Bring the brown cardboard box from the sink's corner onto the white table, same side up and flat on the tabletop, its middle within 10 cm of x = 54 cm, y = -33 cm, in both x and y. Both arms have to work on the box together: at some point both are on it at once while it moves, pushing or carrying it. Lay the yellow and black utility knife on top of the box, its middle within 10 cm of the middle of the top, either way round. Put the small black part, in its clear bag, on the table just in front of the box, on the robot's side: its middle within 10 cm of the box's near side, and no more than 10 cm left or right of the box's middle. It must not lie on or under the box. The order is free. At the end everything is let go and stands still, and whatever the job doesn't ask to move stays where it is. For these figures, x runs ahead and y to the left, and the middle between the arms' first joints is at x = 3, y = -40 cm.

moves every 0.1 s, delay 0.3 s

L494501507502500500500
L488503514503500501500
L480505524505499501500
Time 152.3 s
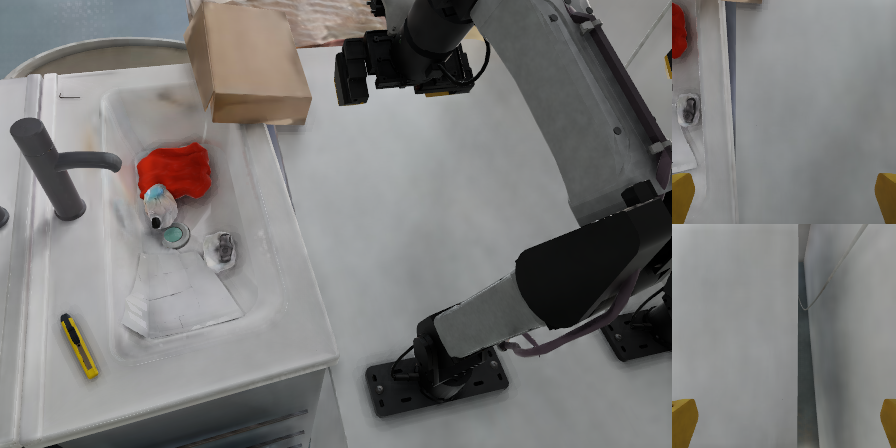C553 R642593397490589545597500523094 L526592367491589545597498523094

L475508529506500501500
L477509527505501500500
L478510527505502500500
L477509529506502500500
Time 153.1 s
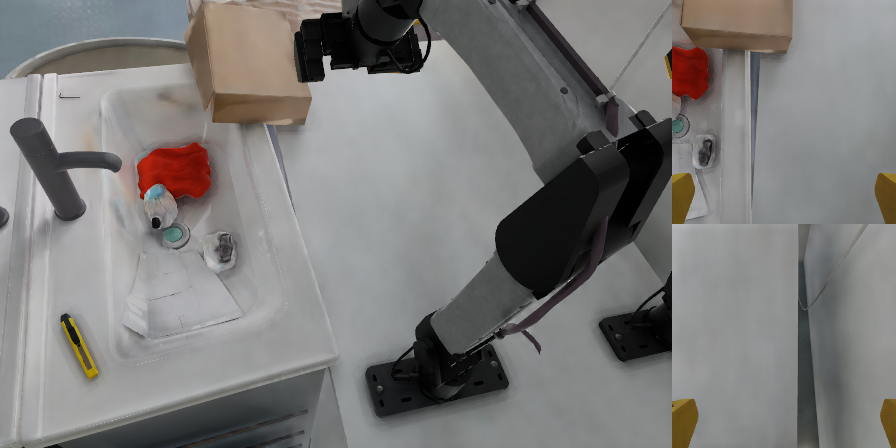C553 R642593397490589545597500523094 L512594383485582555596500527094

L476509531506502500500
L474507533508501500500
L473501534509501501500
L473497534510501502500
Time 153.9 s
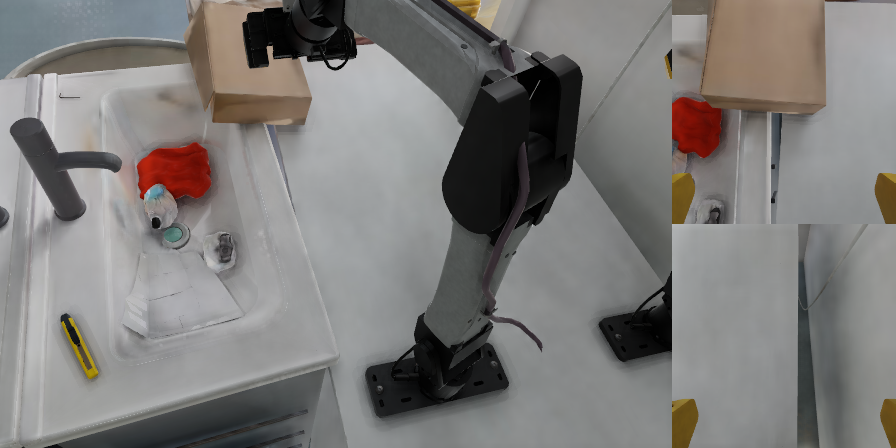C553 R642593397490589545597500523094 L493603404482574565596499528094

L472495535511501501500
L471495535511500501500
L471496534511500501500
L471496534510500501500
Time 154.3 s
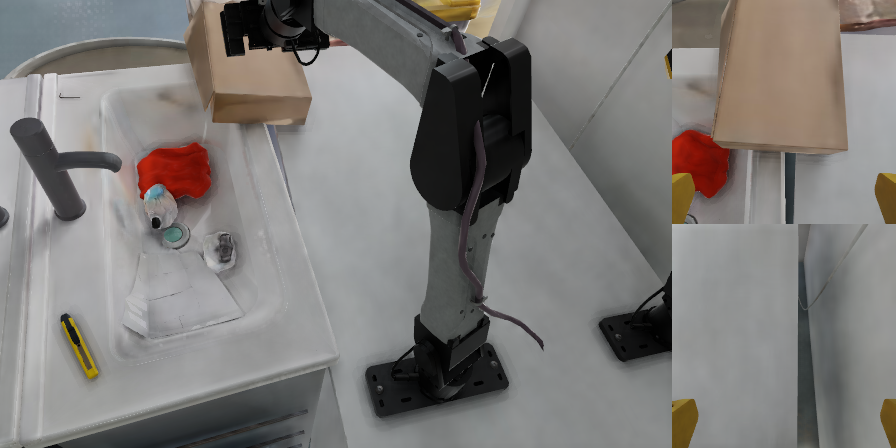C553 R642593397490589545597500523094 L484605415479567571596499528094

L481494523508500500500
L483493521508500500500
L483490521508500501500
L481490522509500501500
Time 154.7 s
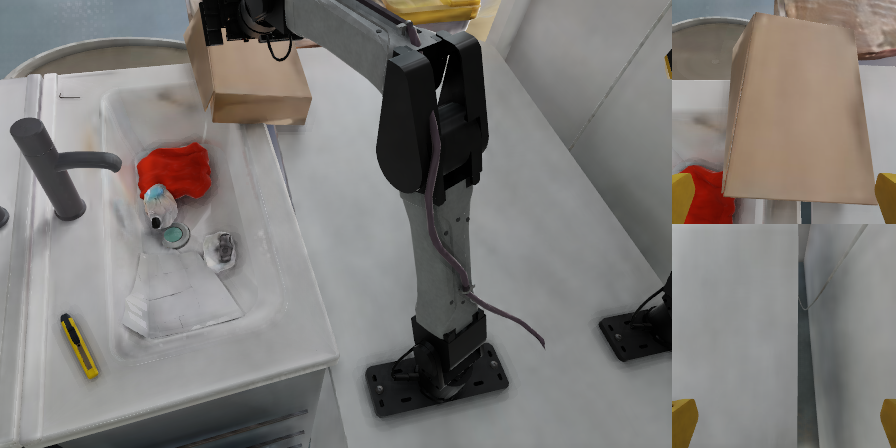C553 R642593397490589545597500523094 L475608425477561576596499529094

L483494518507500500500
L485496515506500500500
L489493512506500500500
L491491510506501500500
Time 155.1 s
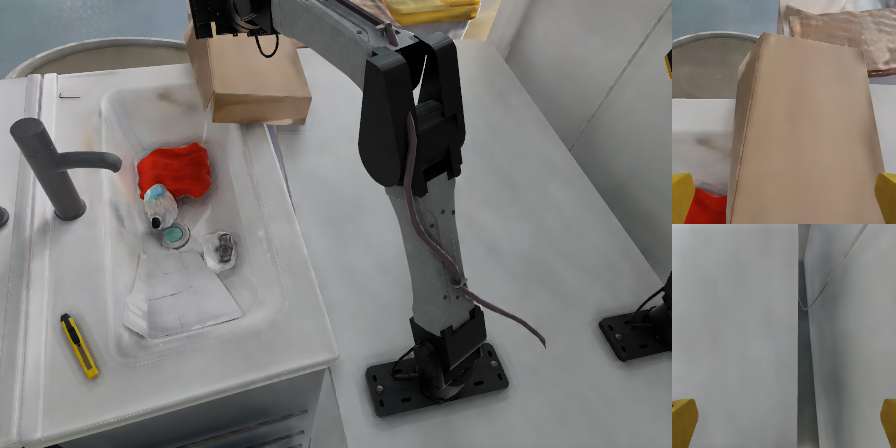C553 R642593397490589545597500523094 L470608431476557579595499530094

L491490510505501500500
L490490510505501501500
L491492510505500501500
L491495509505500500500
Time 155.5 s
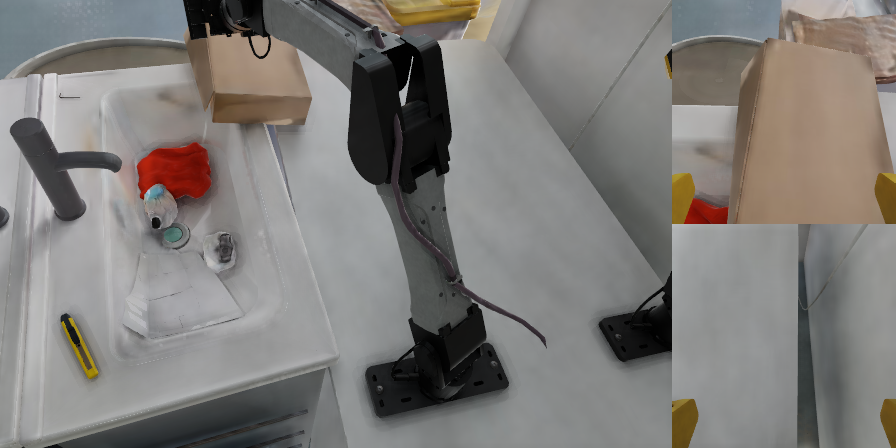C553 R642593397490589545597500523094 L467609434476555580595498530094

L492494508505500500500
L493493506504501500500
L495491504504501500500
L496490504504501500500
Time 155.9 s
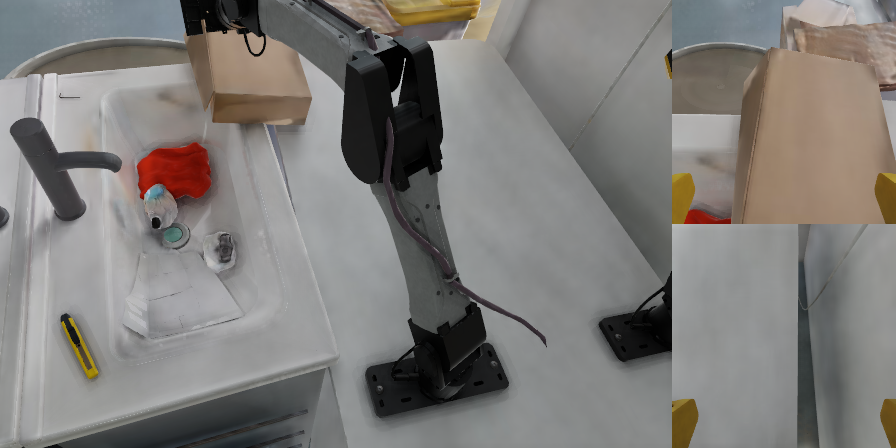C553 R642593397490589545597500523094 L465610436475553581595499530094

L496491503503501500500
L496491503503501500500
L497494502
L499498501
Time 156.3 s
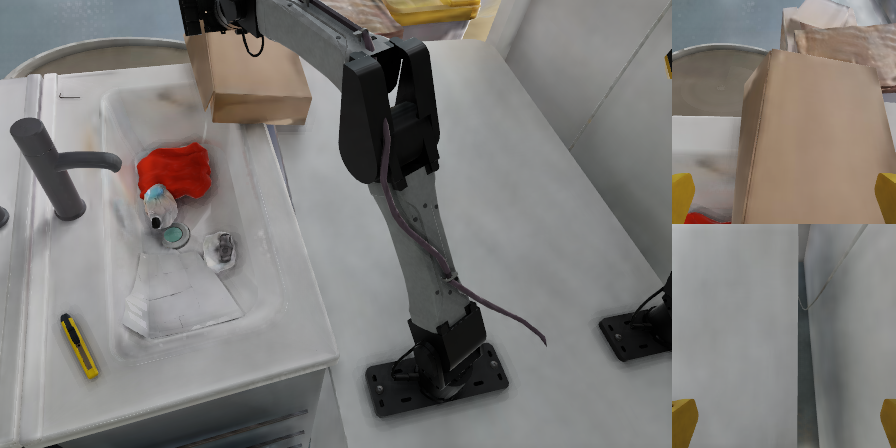C553 R642593397490589545597500523094 L464609437475553581595498530094

hold
hold
hold
hold
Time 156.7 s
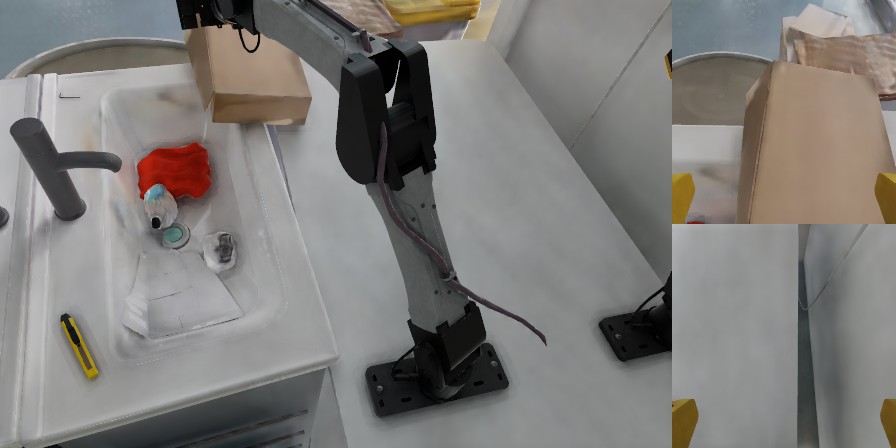C553 R642593397490589545597500523094 L463607437475550583595498530094

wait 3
L497506504
L494512510501499501500
L489523517501498501500
L487531523502497501500
L488529522501496501500
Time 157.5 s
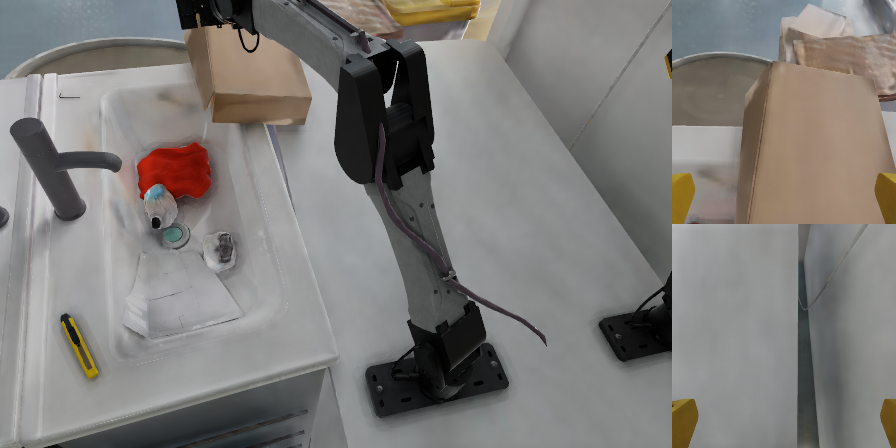C553 R642593397490589545597500523094 L463608438476550583596498529094

L487528522501496501500
L487524525502496502500
L488522526503496503500
L493528522501497501500
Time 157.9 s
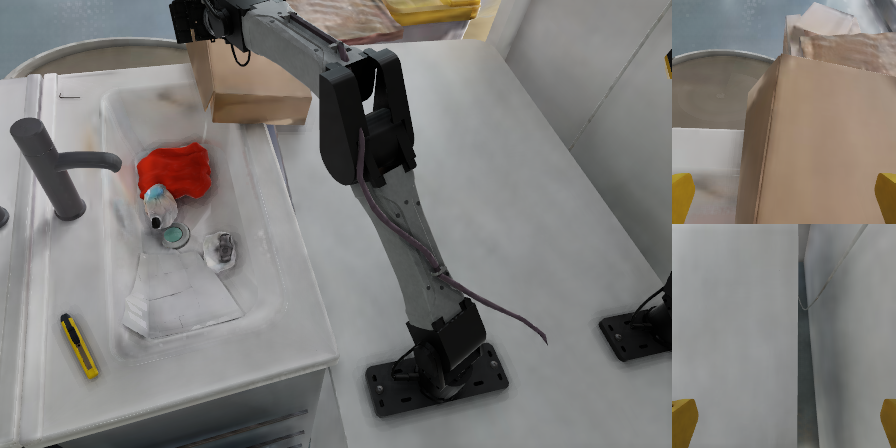C553 R642593397490589545597500523094 L458618444474550583595497532094

L498531519499498500500
L502522514
L505519509498499500500
L506516506
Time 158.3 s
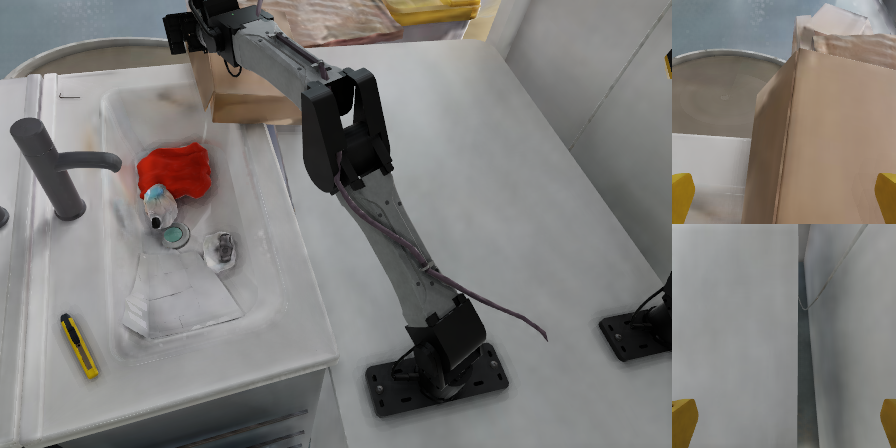C553 R642593397490589545597500523094 L452627450471548583594497535094

L506515506498499500500
L507517505
L508522504496500499500
L509523503497500499500
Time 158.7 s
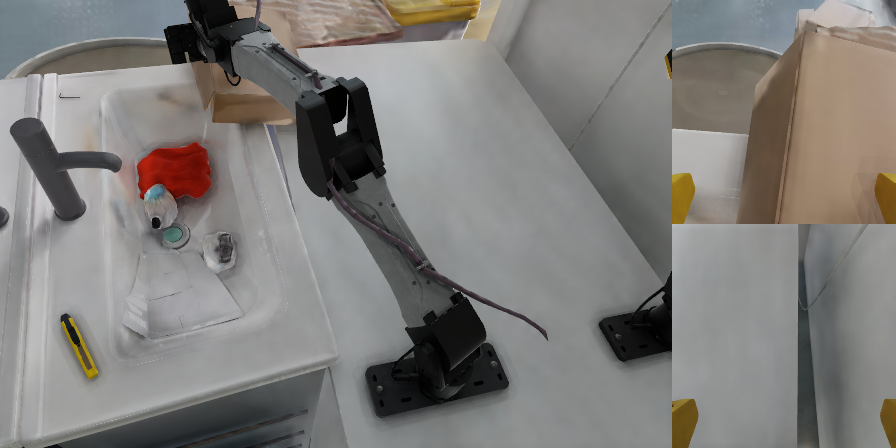C553 R642593397490589545597500523094 L451632452470548582593497536094

L509523503
L510521502497500499500
L509514502
L510517501496500500500
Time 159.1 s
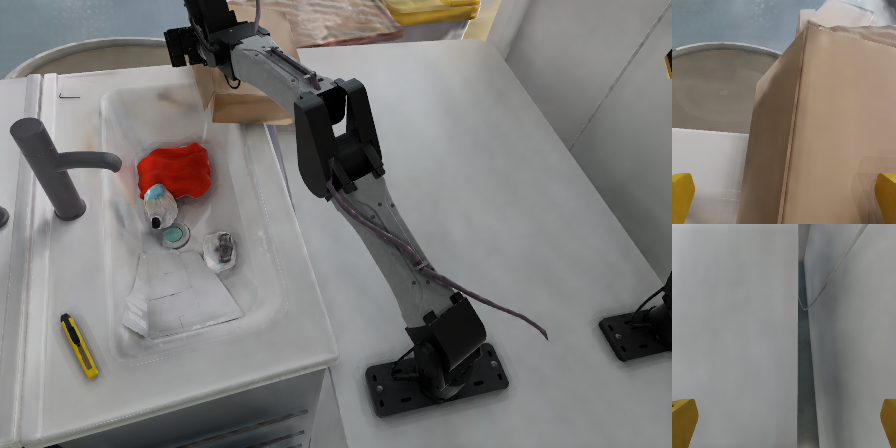C553 R642593397490589545597500523094 L451636452470548582593496536094

L510519500496500500500
L510520499496500500500
L511520498495500499500
L511519498494500499500
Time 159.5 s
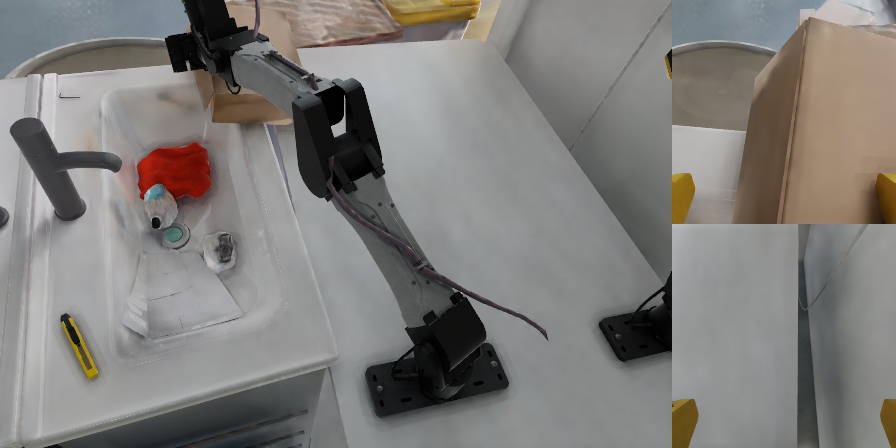C553 R642593397490589545597500523094 L451637452470547583593496536094

L511519498494500499500
L511519498494501499500
L511519498494501499500
L511519499494501499500
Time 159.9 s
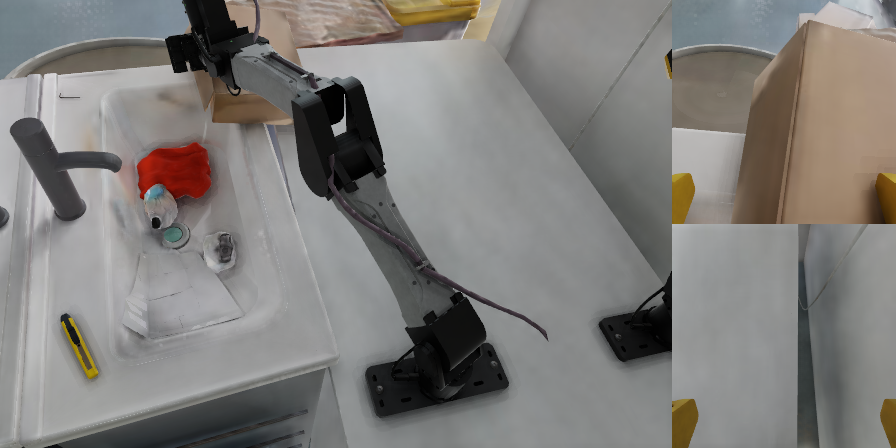C553 R642593397490589545597500523094 L451637452470546584593496536094

L510519499494500499500
L509518499495501499500
L508517500495501499500
L506517500496502499500
L505516501497502499500
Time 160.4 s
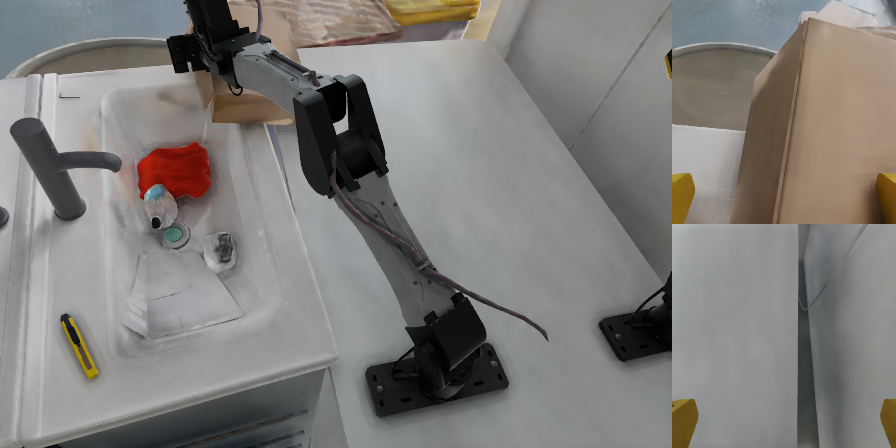C553 R642593397490589545597500523094 L451637452469547583593496537094

L505515501497502499500
L505515501497502499500
L505515501497502499500
L505514501497502499500
L505514501497502499500
L505514501497502499500
L505514501497502499500
L505514501497502499500
L505514501497502499500
L505515501497502499500
L505514501497502499500
R493503506501498501500 L512515502497502499500
R486505512502496501500 L518515503497502499500
R477510520502494502500 L528515504497502499500
R470514525502492503500 L534516506497502498500
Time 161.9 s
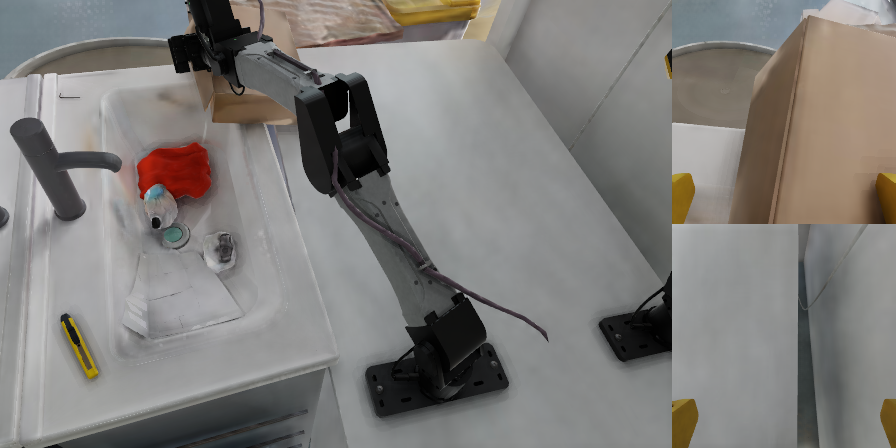C553 R642593397490589545597500523094 L451637452468547582593497538094

R469516524501493503500 L535517506497502497500
R468516523501493504500 L531520503497500497500
R467514524502492504500 L527519501498499497500
R465515526502492505500 L529518500498499496500
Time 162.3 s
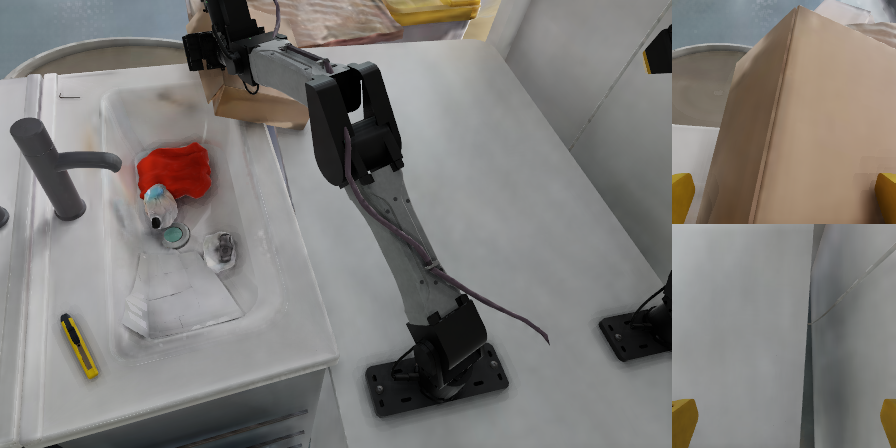C553 R635595404485586548595499530094 L459637453469547583593499536094

R474512516500494504500 L522517500498499495500
R474513515499494504500 L522517500499499494500
R471511519501493504500 L523517498500499494500
R464514525502491505500 L529518498500500494500
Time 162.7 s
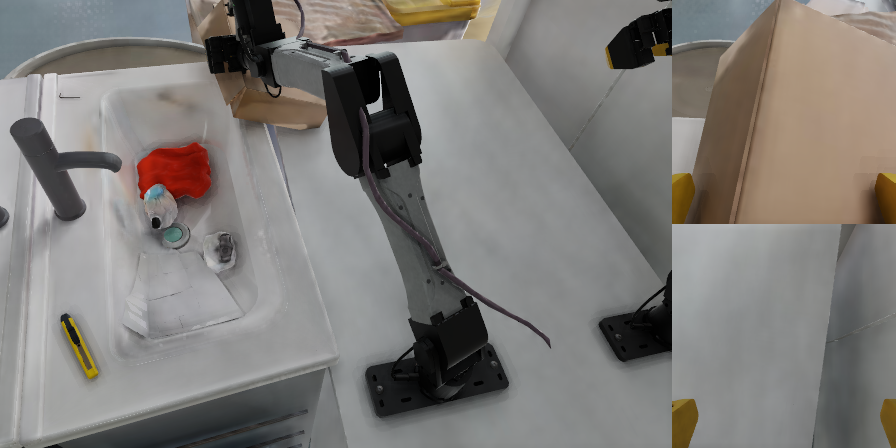C553 R625599412479584550592500538094 L468639454468548582594502535094

R473512516500493504500 L525517499499500493500
R473512515500492504500 L528518500499500493500
R469510519502491504500 L531519500499501492500
R463513525503489505500 L537521500499501492500
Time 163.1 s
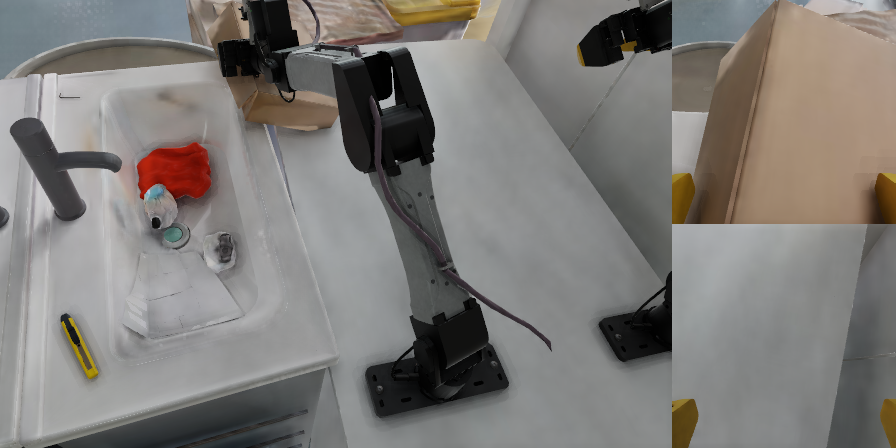C553 R617603419474582551590501544094 L473640454466547582593504536094

R472510517501492504500 L531520501499502492500
R472506517502491504500 L533521501499502490500
R468502521505490504500 L535521500499502488500
R461503528506488505500 L540522499500502487500
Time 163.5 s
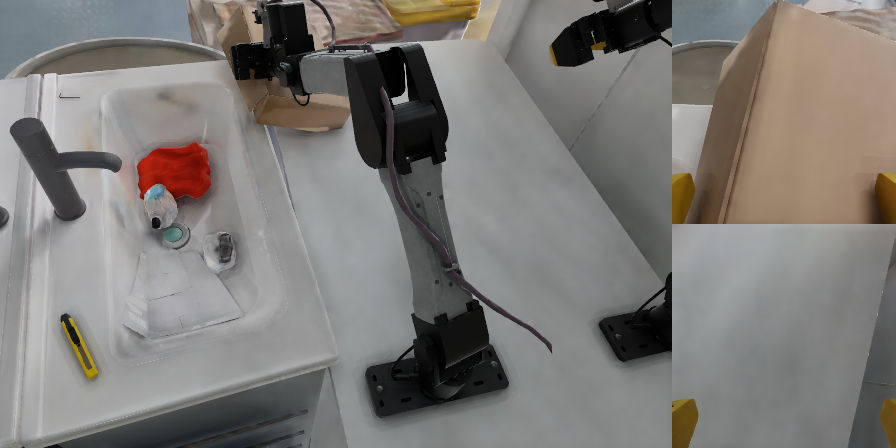C553 R609608426468581550586503550094 L479640453465546581593505538094

R470501519504491504500 L535522500500503487500
R470500519504491504500 L529516501501503486500
R467497523506490505500 L519503501503502486500
R460499529507488505500 L520501500503501485500
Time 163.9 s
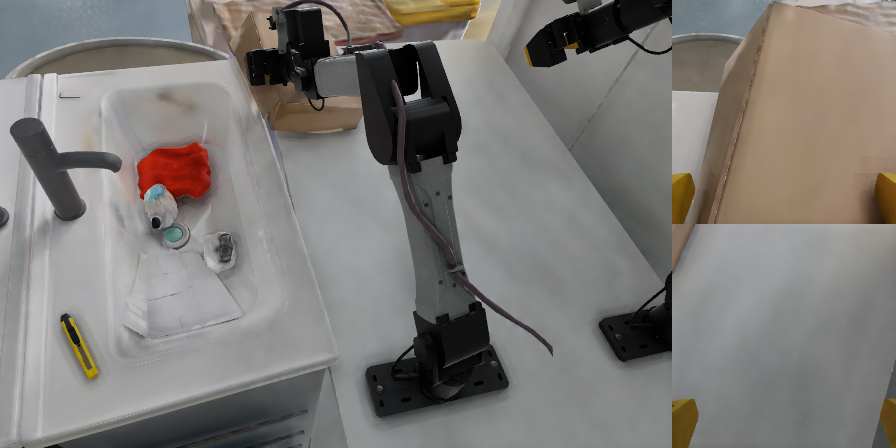C553 R601612432463579549582504557094 L487644453467548581593501537094

R470502518504490504500 L519500501503502486500
R470502518504490504500 L519499502504502487500
R467499523506490505500 L520498503504503487500
R460500529507488505500 L522498503504503486500
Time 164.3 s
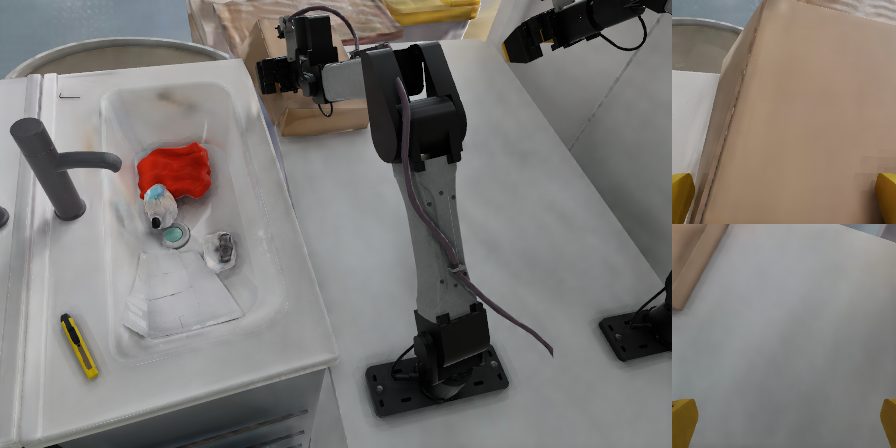C553 R592615439457576548578504563094 L491646452469550581593496538094

R468502518504490504500 L521498504504503487500
R468503518504490504500 L520498505504503488500
R466500522506489505500 L520497506504504488500
R460500527507488505500 L520497506503504489500
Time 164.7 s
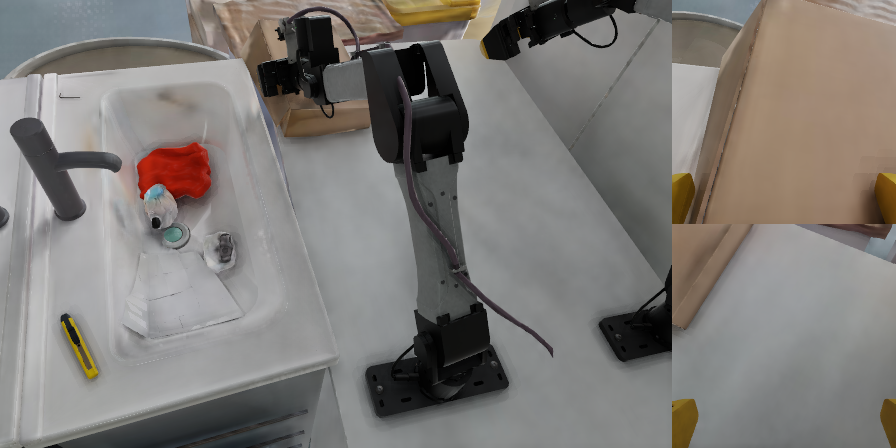C553 R584618446451573547573504568094 L491646451470550581592493539094

R469502517504490504500 L520497506503504489500
R471503515504490504500 L520497506504504489500
R473499515504491504500 L518497506504504490500
R472498516505491504500 L518497506503504491500
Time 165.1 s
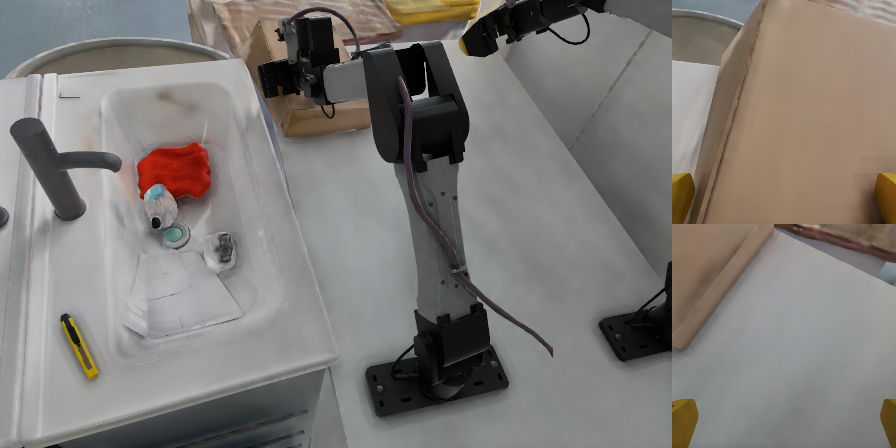C553 R576621454446570546567503574094 L491646451470550581592492539094

R474502512503491503500 L518498506503505491500
R477503508502492503500 L518497506503505491500
R482500505502494503500 L518497506503505491500
R484499504502494503500 L518497506503505491500
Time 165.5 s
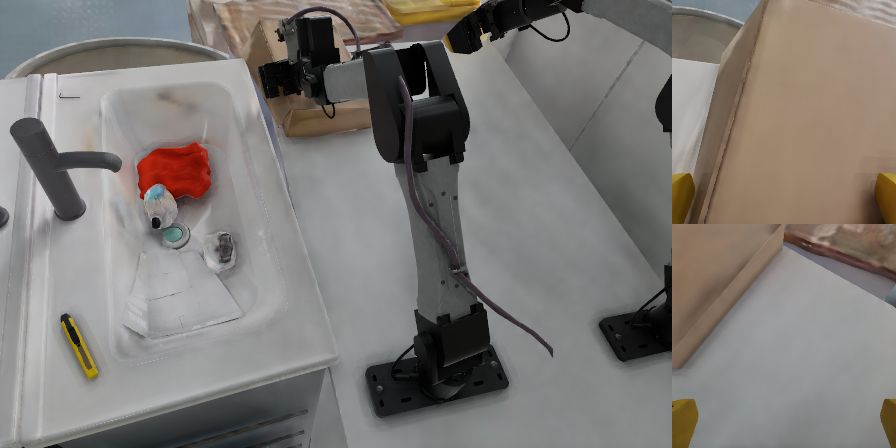C553 R569623459442568545563502578094 L492646451470550581591491539094

R484497504503494503500 L518497506503505491500
R483499504502494502500 L518497506503505491500
R484501504502495502500 L518497506503505491500
R484501504502495502500 L518497506503505491500
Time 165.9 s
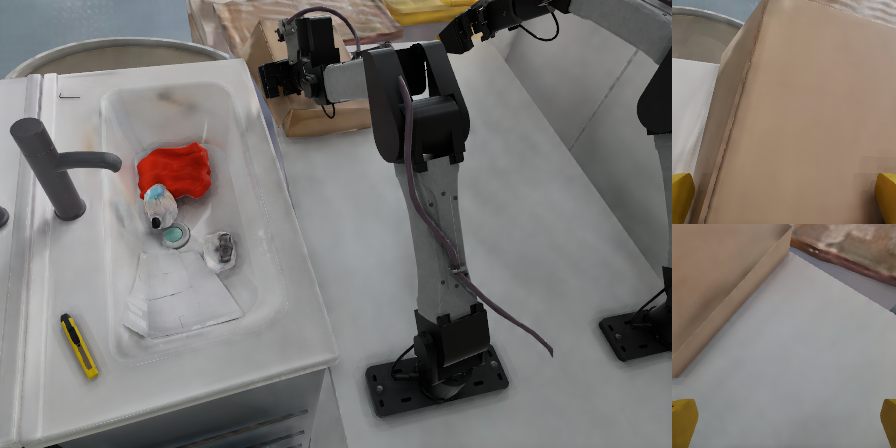C553 R566624462439566544560502580094 L492646451470550581591491539094

R485501503502495502500 L518497506503504491500
R487499501501495502500 L518497506503504491500
R489499499501496502500 L518497506503505491500
R490498499501496502500 L518497506503505491500
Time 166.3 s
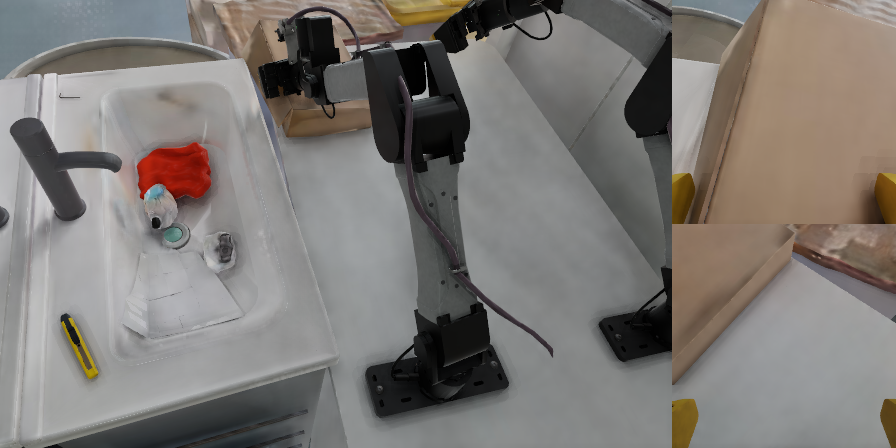C553 R564625464438566543558502581094 L492646451470550581591491539094

R490498499501496502500 L518497506503505491500
R490497499501496502500 L518497506503505491500
R491499498501497502500 L518497506503505491500
R493500498501497502500 L518497506503505491500
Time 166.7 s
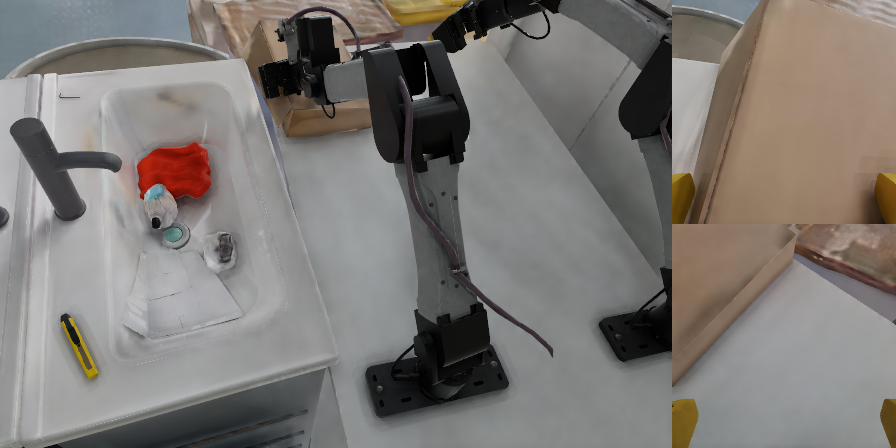C553 R563625464438566542557502582094 L492646451470550581591491539094

R495501498 L518497506503505491500
R499503498 L518497506503505491500
R501504499 L518497506503505491500
R501504499 L518497506503505491500
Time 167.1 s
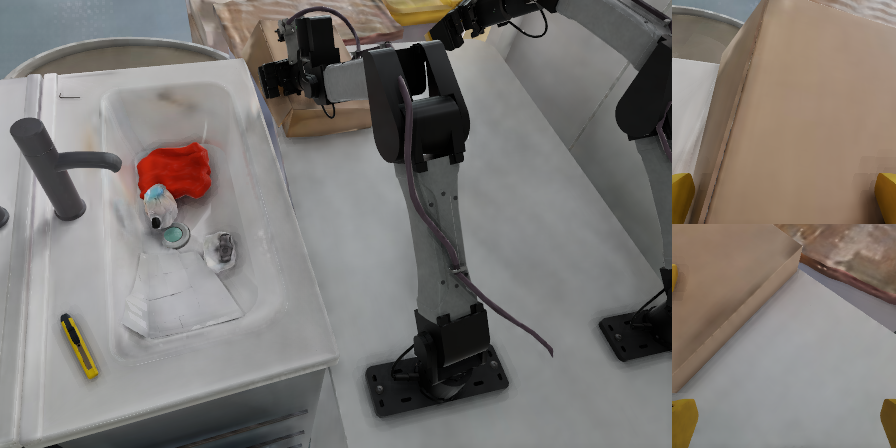C553 R561624464435564542555501583094 L492646451470550581591491539094

R501503500 L518497506503505491500
L518497506503505491500
L518497506503505491500
L517497506503505491500
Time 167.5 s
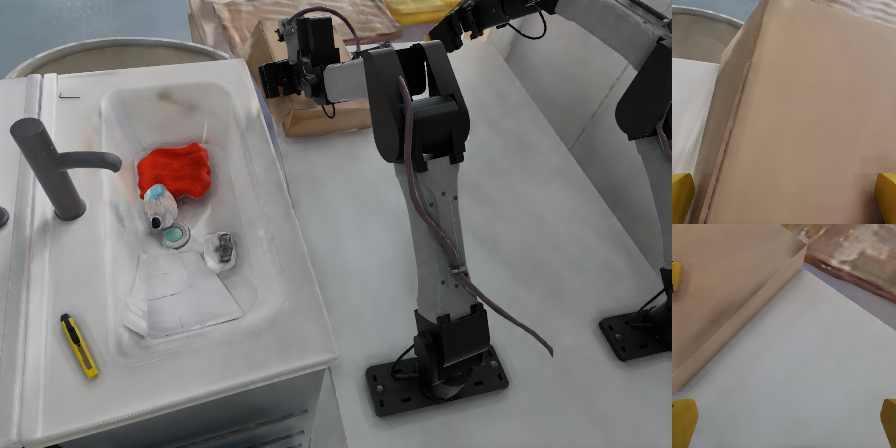C553 R560625464435564541554502584094 L492646451470550581591491539094

R501498500 L517497506503505491500
R501498500 L518497506503505491500
R501497500 L518497506503505491500
R501496501 L517497506503505491500
R501496501 L518497506503505491500
R500496500 L518497506503505491500
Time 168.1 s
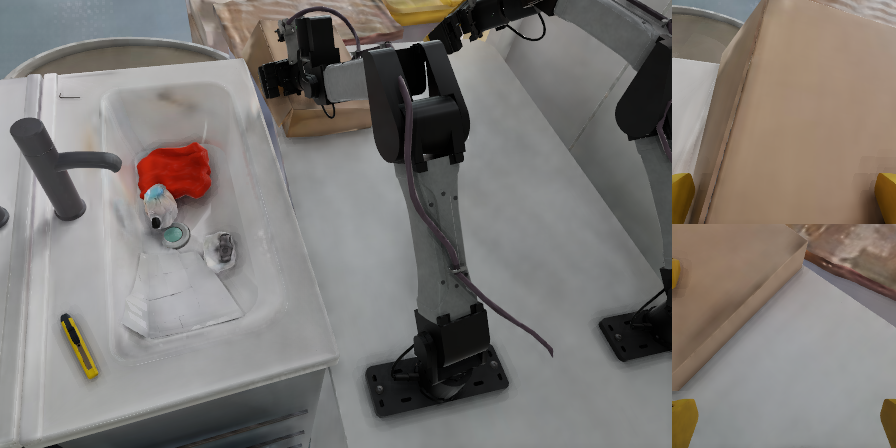C553 R560626463435564540554502584094 L492646451470550581591491539094

R496504505501502501500 L517497506502505491500
R491512509502504501500 L516497506501504491500
R486526513501506502500 L516497506501504490500
R482542514498507502500 L514496507501504491500
R481554515496508501500 L514496507501504491500
R482563515495509501500 L513496508502504491500
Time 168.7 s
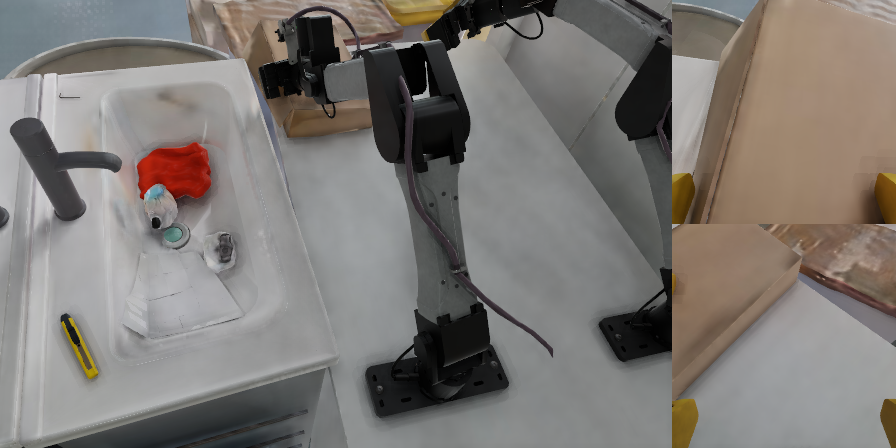C553 R559624466433559545555499583094 L492647451471552581591490539094

R484562516495510501500 L512496508502504492500
R485557515496510501500 L511496508502504492500
R488555511496508501500 L510496508501504492500
R490551509498507501500 L509496509501503492500
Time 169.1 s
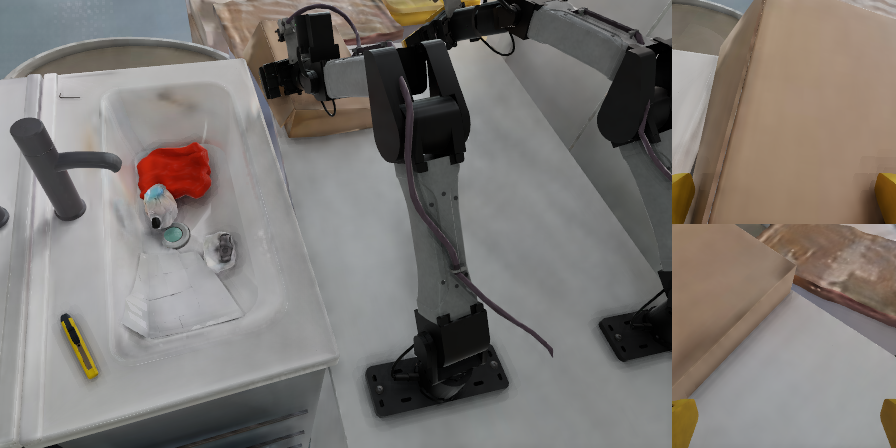C553 R552634471433555550559498581094 L492647451472554579591490539094

R494532506498505501500 L509495509502503492500
R495533501497504499500 L507495509502503493500
R493538498497503499500 L506496510502502493500
R493535497497503499500 L505495510503502493500
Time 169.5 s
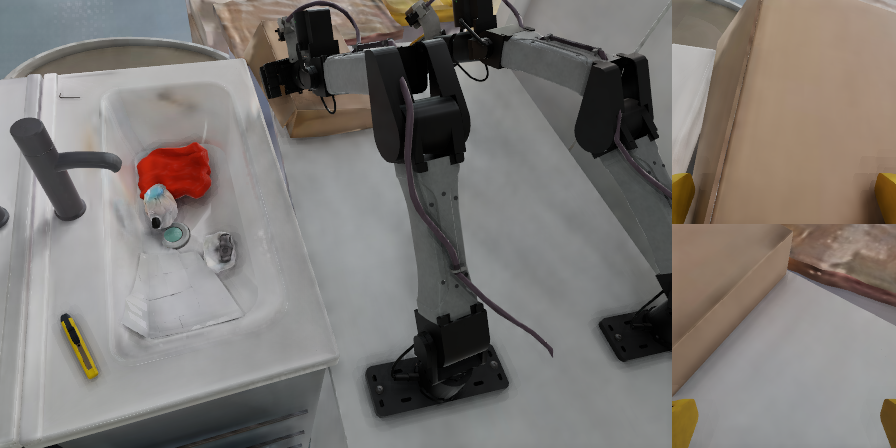C553 R547649474435554553563500577094 L493647450474557578591489539094

R490533493495503498500 L504497509503502495500
R486527492495503498500 L504497509503502495500
R489521495497503498500 L504497509503502496500
R488514496498503499500 L504497509503502496500
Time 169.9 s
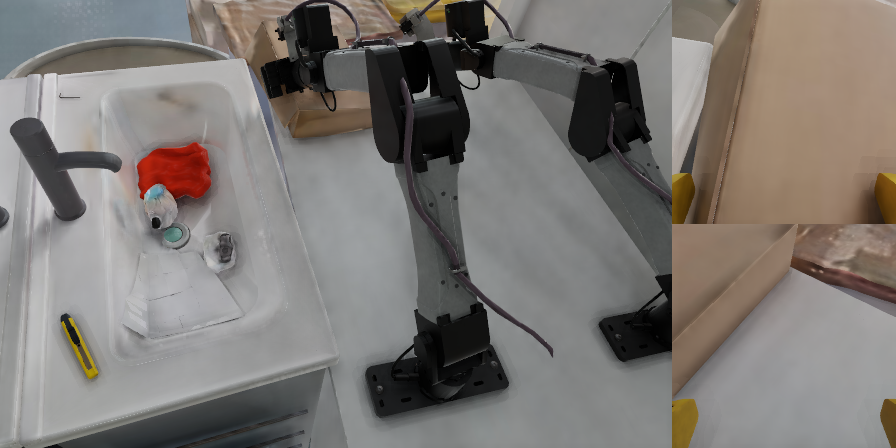C553 R545653474435553554564500577094 L494647450476559577591487539094

R489507499499503500500 L503497507503501497500
R488505499 L502497505503501498500
R487507497 L502496503
R485508494 L502496503
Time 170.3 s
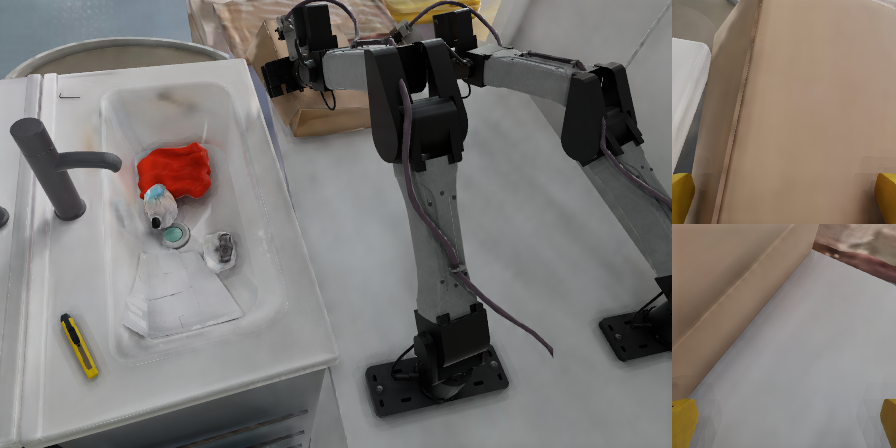C553 R542658472436555553564500577094 L494647451477559577591485538094

R482509492 L502496502
R479508490 L501497502
R476508489 L501497502
R474508487 L501497501
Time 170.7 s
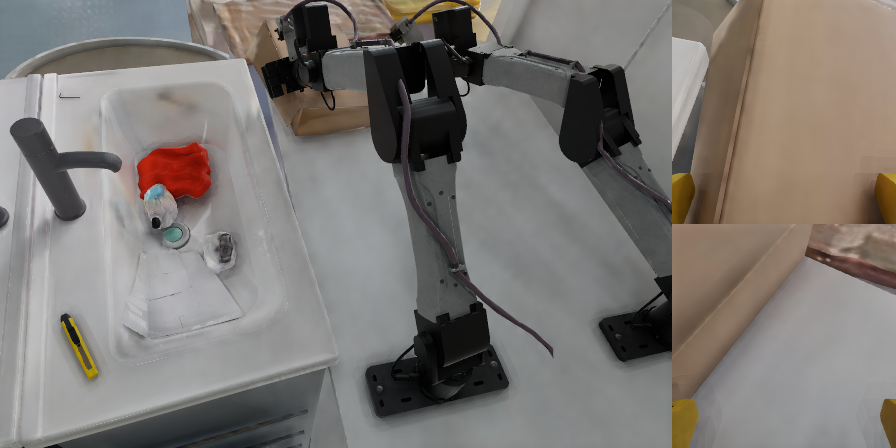C553 R542657473438555555566500575094 L494647452478559578591483538094

R475509486498498501500 L501496501
R475508485498497501500 L501497500
R475509484497497502500 L501497500
R475509484497496502500 L501497500
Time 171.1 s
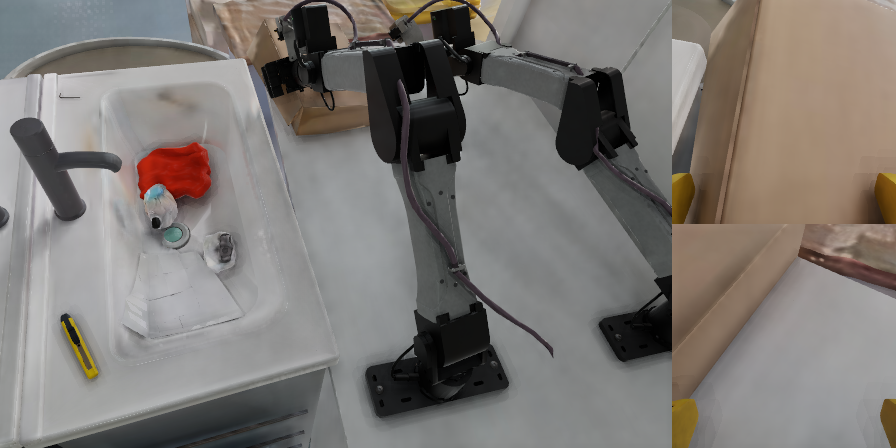C553 R542657474440556557568499573094 L494647452479558578591483538094

R475509484498496502500 L501497500
R476508484498496502500 L501497500
R476508483498496501500 L501497500
R478508484498495501500 L502497500
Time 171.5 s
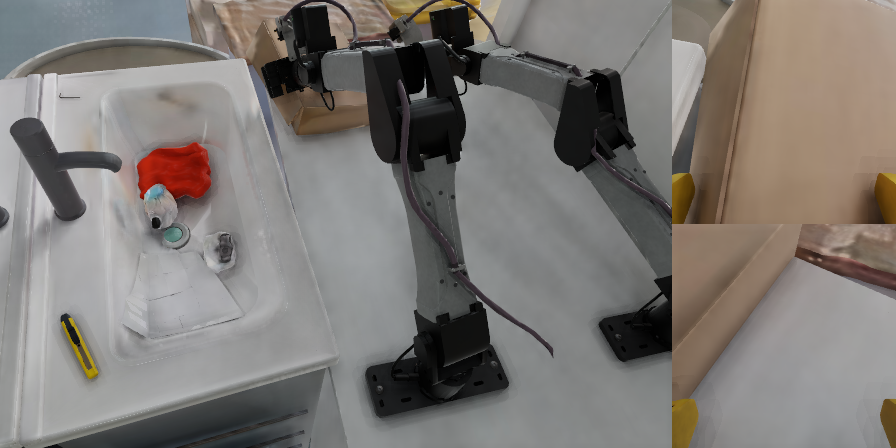C553 R542657475440556558569499573094 L494647452479558578591483538094

R478508484498495501500 L502498501
R479508484498494501500 L502497501
R479508484497494501500 L503497501
R479508484497494501500 L502497501
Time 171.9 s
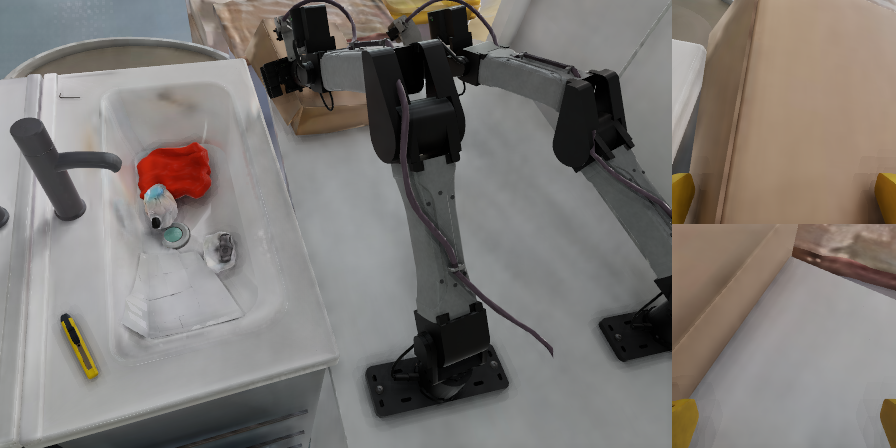C553 R541657475441556559570498572094 L494647452479558578591483538094

R479508484498494502500 L502497501
R479508483498494502500 L502498501
R479508483498494501500 L502498501
R479509482497494501500 L502498501
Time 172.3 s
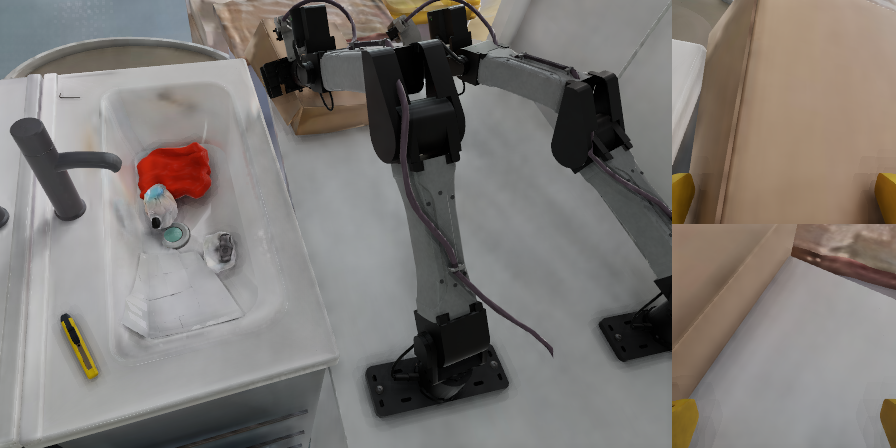C553 R541657475441556558570499572094 L494647452478558578591483538094

R480508483497494501500 L502498501
R480508483497494501500 L502498501
R500500500500500500500 L500500500
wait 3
R496500498 L503500501
R493501496 L506500502
R501500491 L513500498
R509500486500501500500 L520500494
R520501477498502499500 L531501488499503500500
R528499473498501497500 L540500483498504498500
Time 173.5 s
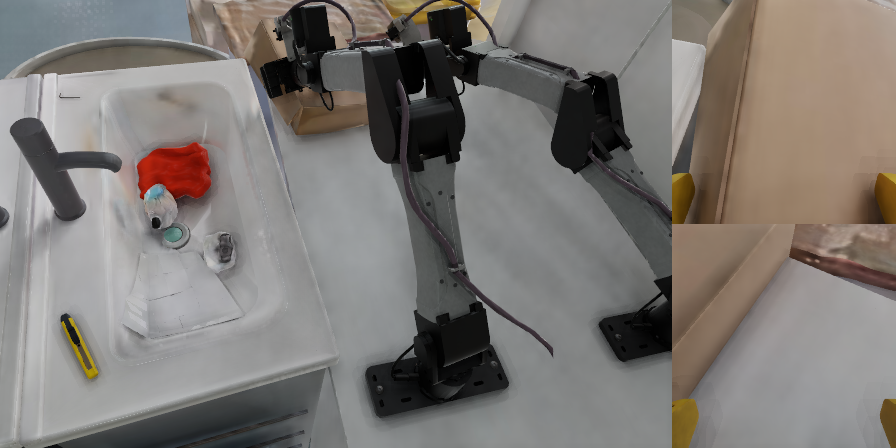C553 R541657475441555559570498571094 L494647452478558578591483538094

R533496471498501498500 L546500482499505498500
R536494471 L550500481499506498500
R526486478500499500500 L541501486499505497500
R525478480502499501500 L540500486499505497500
